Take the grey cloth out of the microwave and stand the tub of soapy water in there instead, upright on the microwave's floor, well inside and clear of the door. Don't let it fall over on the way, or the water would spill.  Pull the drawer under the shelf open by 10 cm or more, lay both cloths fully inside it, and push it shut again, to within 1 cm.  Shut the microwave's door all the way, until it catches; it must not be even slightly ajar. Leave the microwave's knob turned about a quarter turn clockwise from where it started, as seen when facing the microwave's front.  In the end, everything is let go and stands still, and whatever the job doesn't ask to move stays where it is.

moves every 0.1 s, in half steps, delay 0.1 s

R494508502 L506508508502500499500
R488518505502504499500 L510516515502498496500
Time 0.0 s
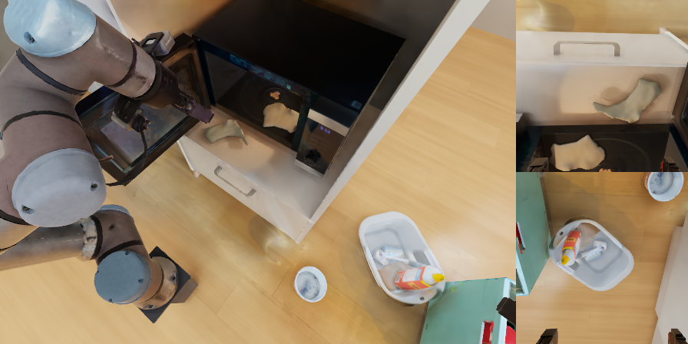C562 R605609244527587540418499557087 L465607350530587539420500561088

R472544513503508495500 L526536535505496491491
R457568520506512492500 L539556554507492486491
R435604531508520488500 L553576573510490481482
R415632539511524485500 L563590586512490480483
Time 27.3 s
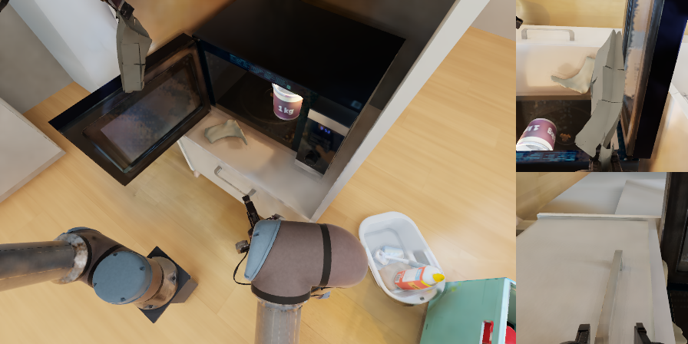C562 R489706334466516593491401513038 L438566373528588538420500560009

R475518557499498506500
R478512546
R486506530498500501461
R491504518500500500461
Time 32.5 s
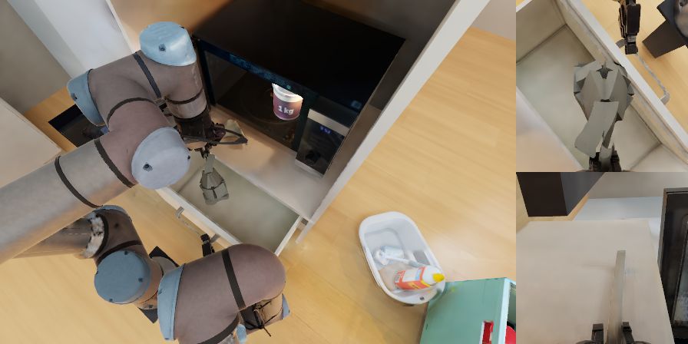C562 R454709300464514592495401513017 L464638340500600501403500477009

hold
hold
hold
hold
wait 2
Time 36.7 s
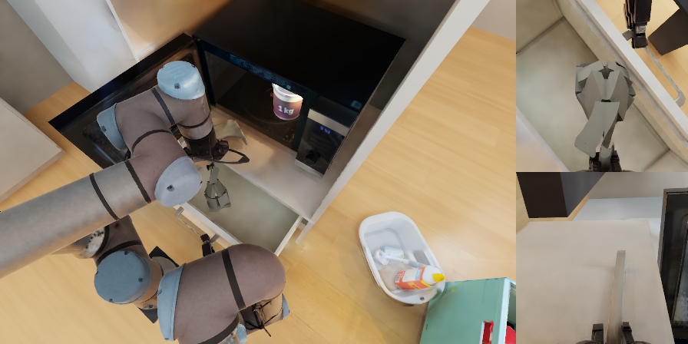C562 R454709300464514592495401513017 L464658340500600501403500477009

L497710497
L496710498
L495710497
L495710497
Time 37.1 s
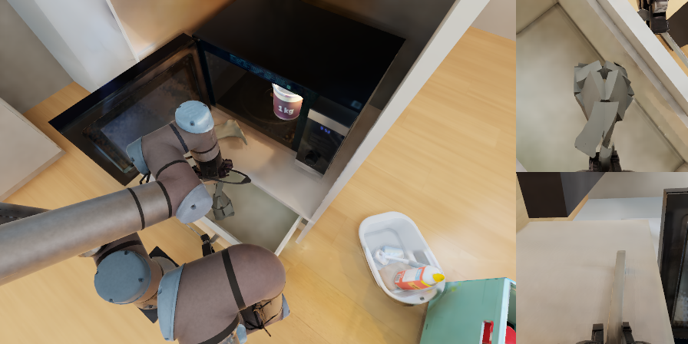C562 R454709300464514592495401513017 L465684340500600501403500477009

L495712497
L495710497
L495710497
L492698494497500503492
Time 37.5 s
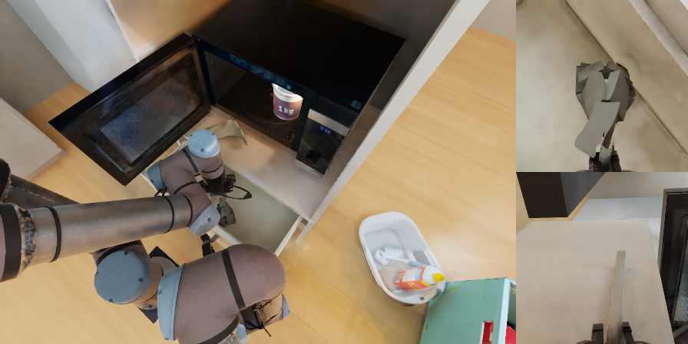C562 R454709300464514592495401513017 L465709340500600501403500477009

L490686490494500505492
L487662485488500507492
L485642481485500510492
L483626480483500511492
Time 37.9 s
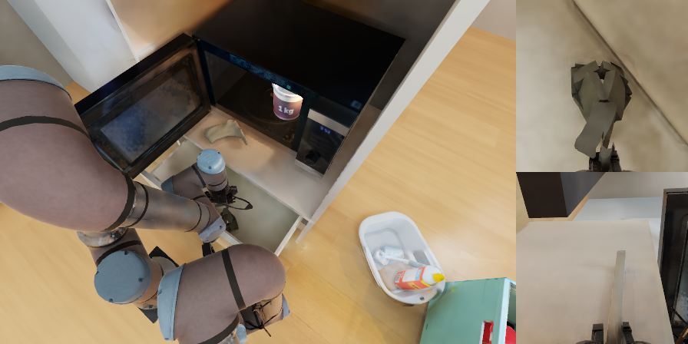C562 R454709300464514592495401513017 L464731340498600498403498477009

L483614480482500512492
L486596483483500511492
L489578483486500511492
L493554488489500509492
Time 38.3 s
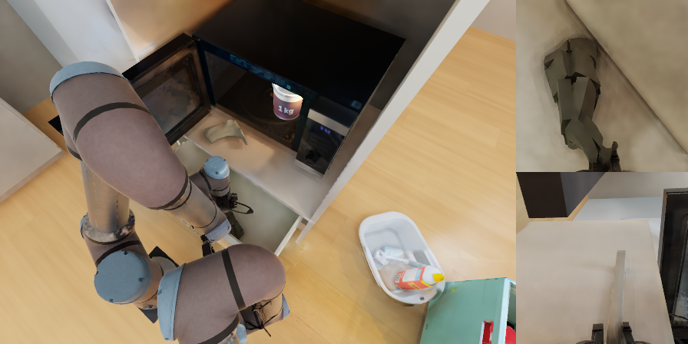C562 R454709300464514592495401513017 L462745337493599491403492477009

L494534492494500505492
L496518495
L497510497
L499504498
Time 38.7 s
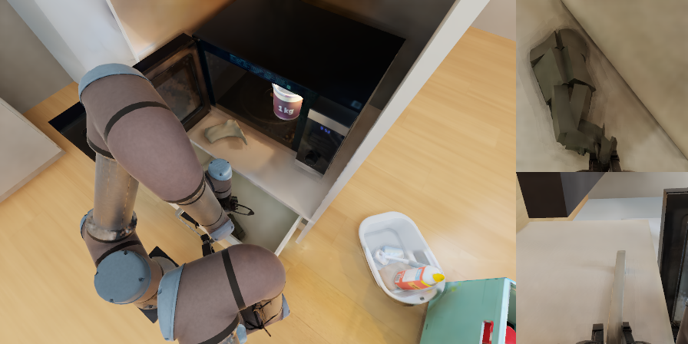C562 R454709300464514592495401513017 L462750336491599488403488478009

hold
hold
hold
L500500500500500500528
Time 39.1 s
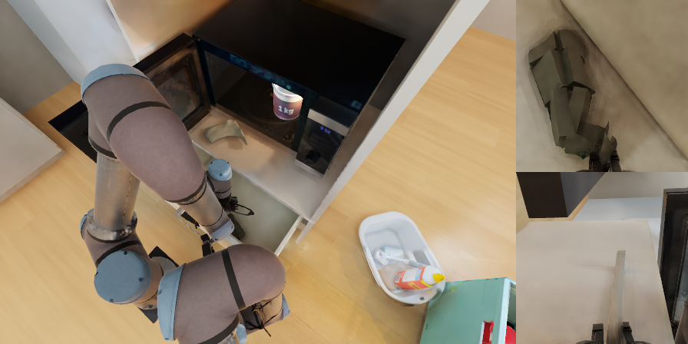C562 R454709300464514592495401513017 L461751336491599488403488478009

L500498500500500500528
L500498500500500500528
L500498500500500500528
L501488502502500499516
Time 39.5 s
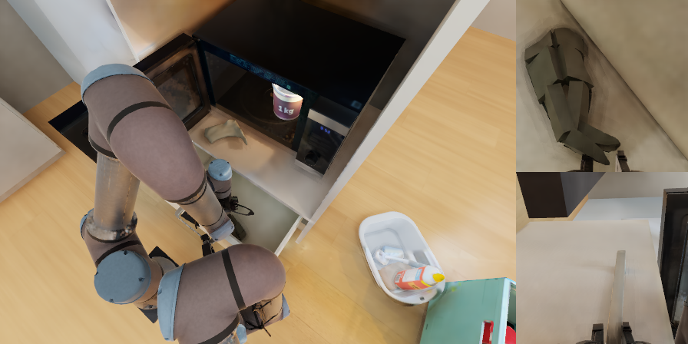C562 R454709300464514592495401513017 L461751336491599488403488478028

L504478505503500497500
L508448509509500492500
L511422517517500489500
L514380520521500485500
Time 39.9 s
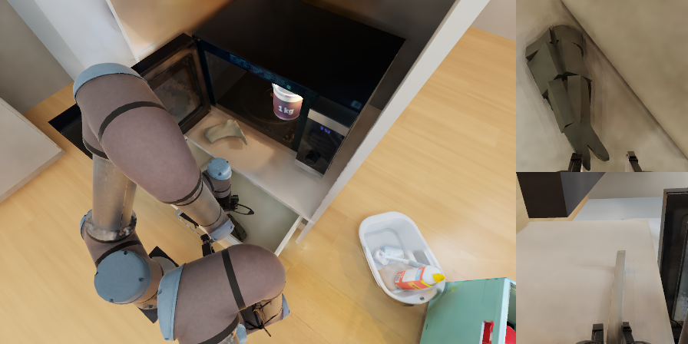C562 R454709300464514592495401513017 L462748337492599489403490478037

L515348521523500484500
L513320515518500488500
L509302511512500490500
L504292505506500495500
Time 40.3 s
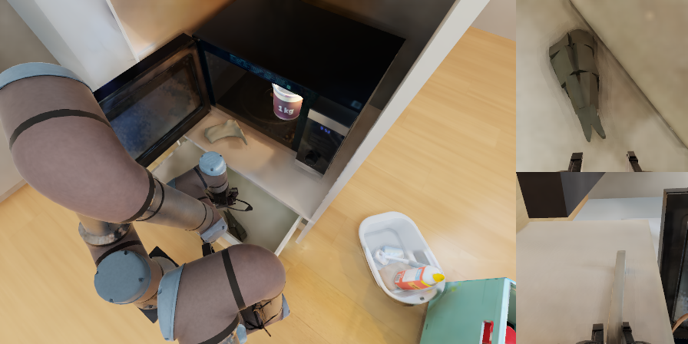C562 R454709300464514592495401513017 L464731339498600498403498477037

L501286502
L499296498
L497308500
L495328504504504499500
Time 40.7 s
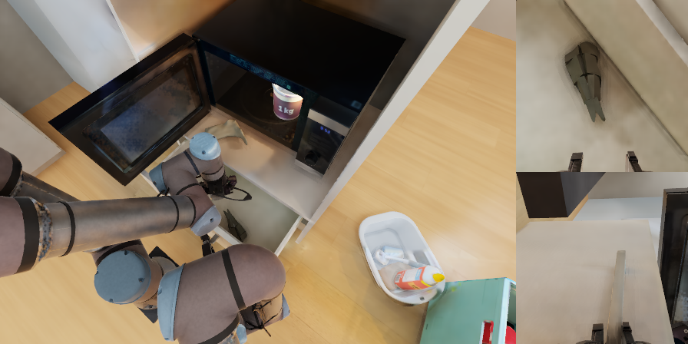C562 R454709300464514592495401513017 L464707340500600499403500477037

L495344509507508499500
L489366527516518500500
L485382541524528501500
L481406559533540502500
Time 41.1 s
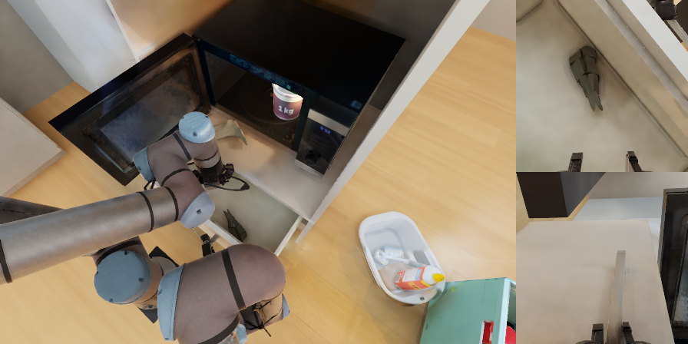C562 R454709300464514592495401513017 L464687341500600502402500480037

L479426572538550502500
L474440591548562502500
L471446604557570503500
L466450616562578503494
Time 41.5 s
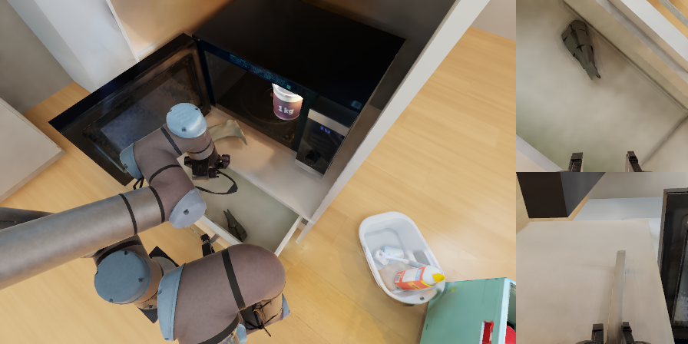C562 R454709300464514592495401513017 L461678350502598518400502500037

L464448623566582505495
L464448626568584504493
L462448627569586505490
L465452615563578505500
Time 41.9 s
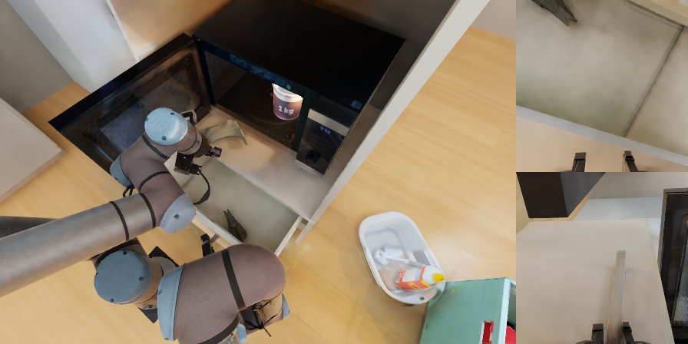C562 R454709300464514592495401513017 L458672364511591541406497534032

L467458602556570505500
L474468578545554504500
L479476559534540503500
L486484537523526502500
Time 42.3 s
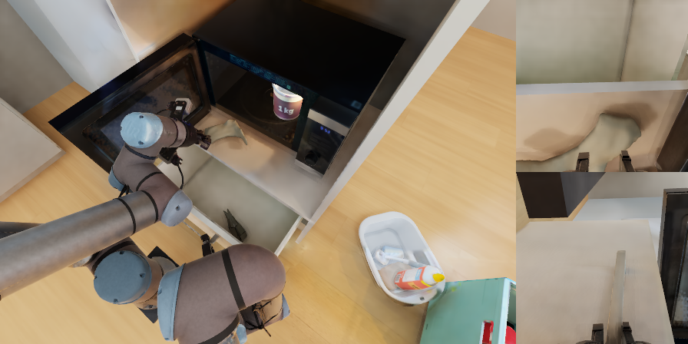C562 R454709300464514592495401513017 L454666377525579556420484558027

L492492522514514501500
L496496511506508501500
L497500505
hold
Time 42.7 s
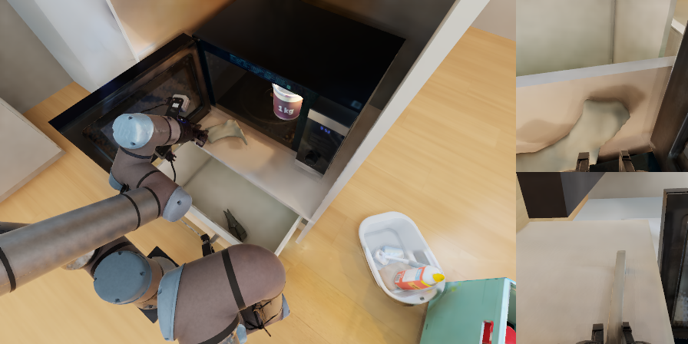C562 R454709300464514592495401513017 L453665380529575559425479563027

hold
hold
hold
hold
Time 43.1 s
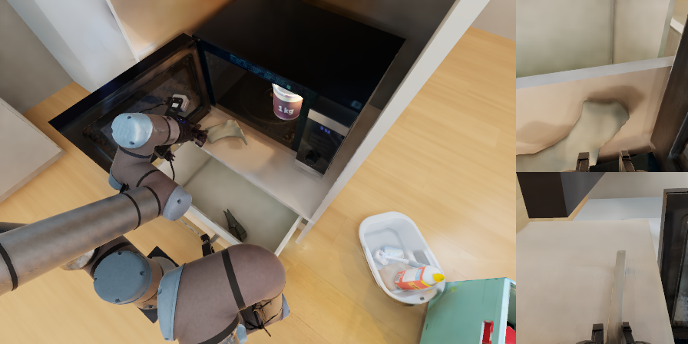C562 R454709300464514592495401513017 L453665381529575559425479563027

hold
L505508503
L509516508
L518540516
L528560524
L531574529
L533582530
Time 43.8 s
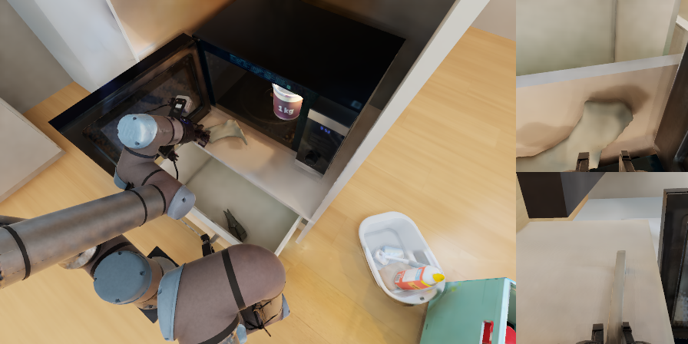C562 R454709300464514592495401513017 L454669383530575559425480563027

L527578527
L523570522
L517560517
L511552514
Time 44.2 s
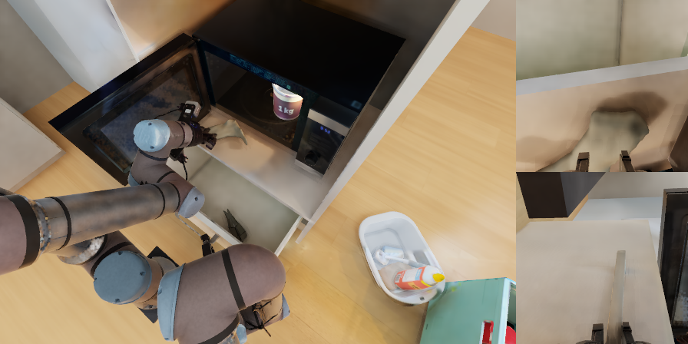C562 R454709300464514592495401513017 L458678386530575559425480563027

L508544509
L505538506
L504532505
L503526503
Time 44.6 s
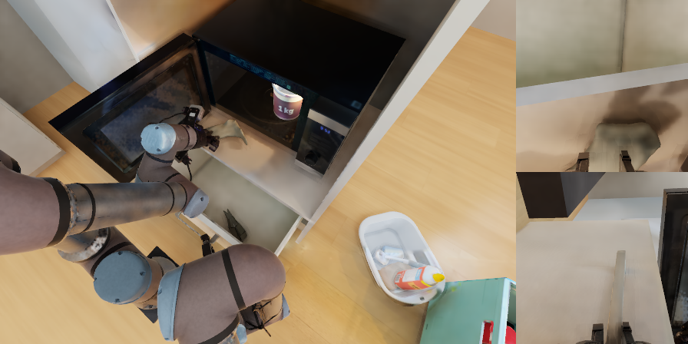C562 R454709300464514592495401513017 L459683388530575559425480563027

L501520502
L501514502
L500510500
L499506498
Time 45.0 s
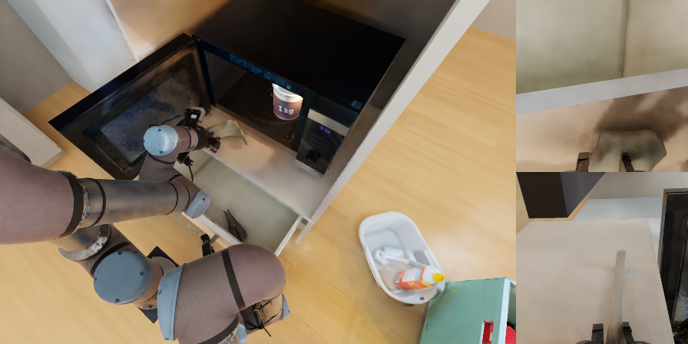C562 R454709300464514592495401513017 L460685388530575559425480563027

L499504498500502500474
L499502498500502500474
L499502498500502500474
hold
